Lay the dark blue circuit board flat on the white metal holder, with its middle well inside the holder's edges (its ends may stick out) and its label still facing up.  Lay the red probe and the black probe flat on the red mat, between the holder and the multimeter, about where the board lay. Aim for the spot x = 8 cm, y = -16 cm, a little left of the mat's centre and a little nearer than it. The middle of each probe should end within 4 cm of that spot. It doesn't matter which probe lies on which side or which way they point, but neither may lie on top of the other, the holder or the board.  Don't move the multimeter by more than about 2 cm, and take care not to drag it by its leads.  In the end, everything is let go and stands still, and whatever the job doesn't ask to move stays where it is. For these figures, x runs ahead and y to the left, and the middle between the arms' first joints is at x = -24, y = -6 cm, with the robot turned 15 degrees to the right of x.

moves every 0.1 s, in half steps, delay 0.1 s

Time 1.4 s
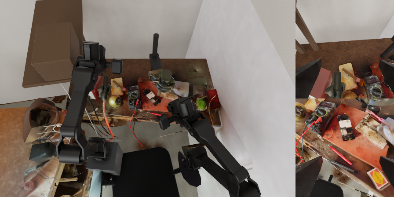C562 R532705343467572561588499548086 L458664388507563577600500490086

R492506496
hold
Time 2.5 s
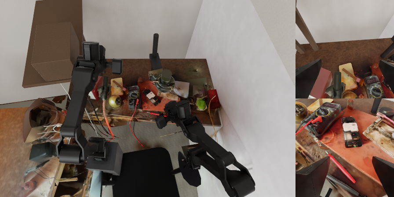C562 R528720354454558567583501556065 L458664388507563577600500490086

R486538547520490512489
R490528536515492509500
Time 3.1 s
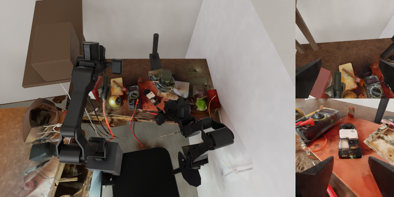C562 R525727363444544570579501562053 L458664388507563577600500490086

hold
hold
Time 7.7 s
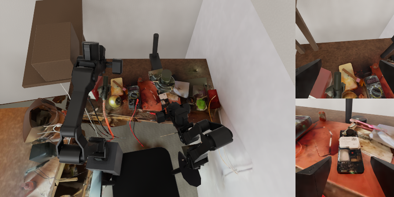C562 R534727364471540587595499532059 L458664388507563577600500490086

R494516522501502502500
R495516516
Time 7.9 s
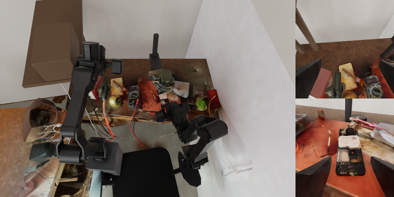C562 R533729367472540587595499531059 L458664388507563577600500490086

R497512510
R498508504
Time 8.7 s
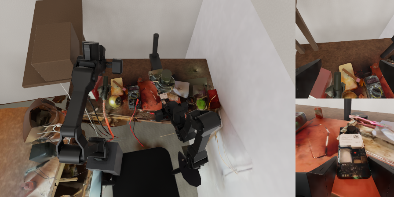C562 R533731368473539588595499530041 L458664388507563577600500490086

R506488508497508500490
R512474519494516499490
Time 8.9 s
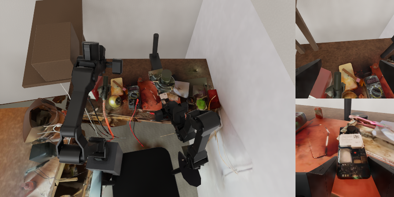C562 R533730368473539588596499530041 L458664388507563577600500490086

R520478530496520498490
R523486533497522500490
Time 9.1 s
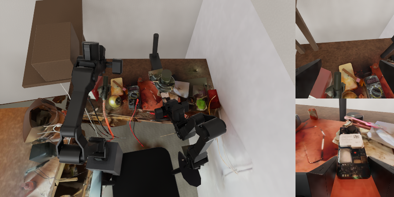C562 R535729371481543588598499522041 L458664388507563577600500490086

R514492522500514500490
R505498509
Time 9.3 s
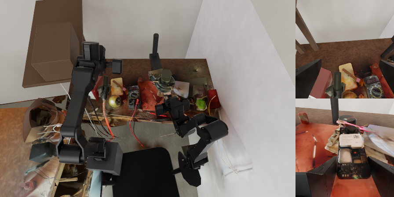C562 R537728373486543589599499517041 L458664388507563577600500490086

hold
hold
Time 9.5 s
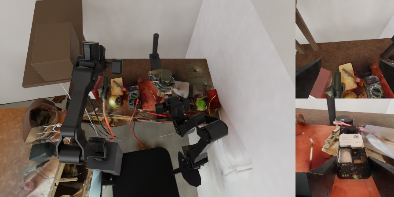C562 R537727374487543589599499515041 L458664388507563577600500490086

hold
hold
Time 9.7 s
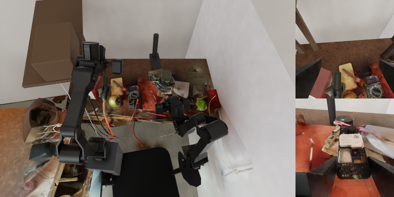C562 R537727374487543589599499515041 L458664388507563577600500490086

R496504511
R492510519
R492508522
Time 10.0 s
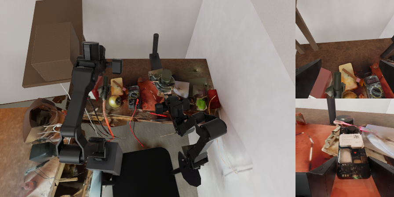C562 R537728375487543589599499515041 L458664388507563577600500490086

R493508518
R497508510
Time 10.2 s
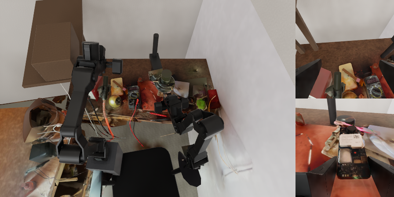C562 R536729377487543589599499515041 L458664388507563577600500490086

R498506504
R498506501500500500518
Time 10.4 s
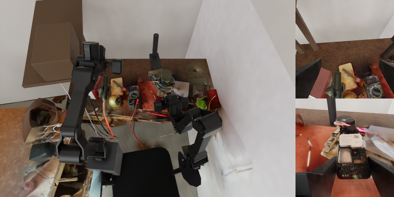C562 R536729378486542590599499515041 L458664388507563577600500490086

R500506500497500500518
R502506499497500500517
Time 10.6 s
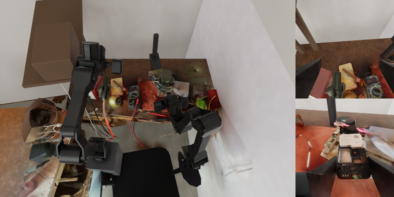C562 R535729378486542590599499516056 L458664388507563577600500490086

R500506497
R503506498
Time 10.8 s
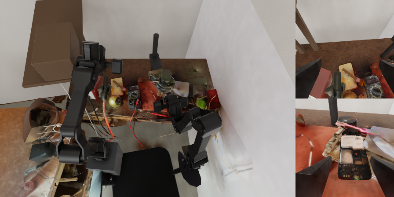C562 R535729378486542590599499516056 L458664388507563577600500490086

R503504498
R502504499
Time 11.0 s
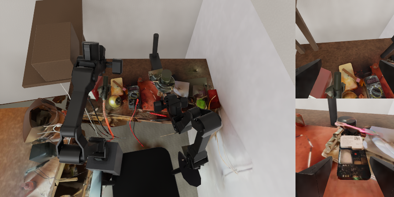C562 R535729378486542590599499516056 L458664388507563577600500490086

R500504497
hold
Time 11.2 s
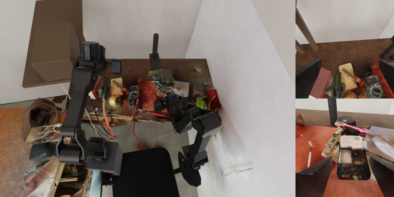C562 R535729378486542590599499516056 L458664388507563577600500490086

hold
R503494478
R507488457
R512482430495482491484
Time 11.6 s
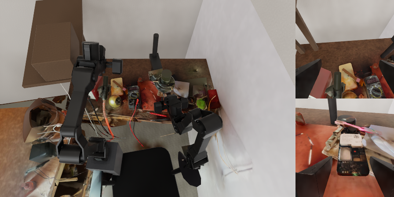C562 R536729373486543589599498516056 L458664388507563577600500490086

R511480413491464482484
R503486419484444472474
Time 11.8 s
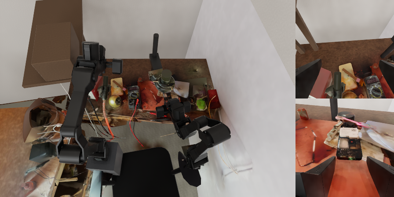C562 R538728365479548585596494527032 L458664388507563577600500490086

R497494431479432466489
R484494457480428465488
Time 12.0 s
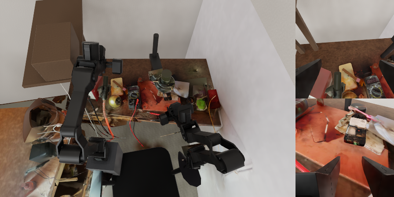C562 R539728357467558574587488548011 L458664388507563577600500490086

R472500471480428465509
R470498480483432465500
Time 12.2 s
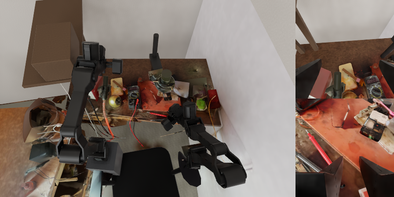C562 R537729354459566563574484565021 L458664388507563577600500490086

R472502481481434466500
R475502484485442471500
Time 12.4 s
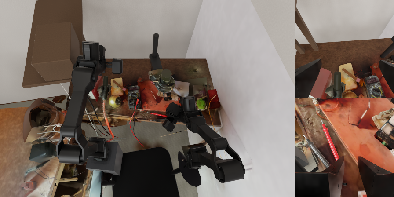C562 R534729351454575547554482582020 L458664388507563577600500490086

R481500489489452476500
R487498493492466483500
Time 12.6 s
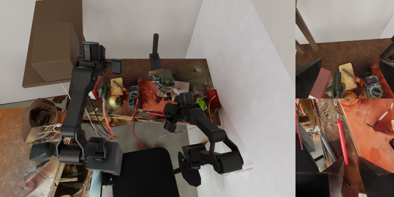C562 R532730349453582533536483592020 L458664388507563577600500490086

R488496497495474486500
R493496501498486494500
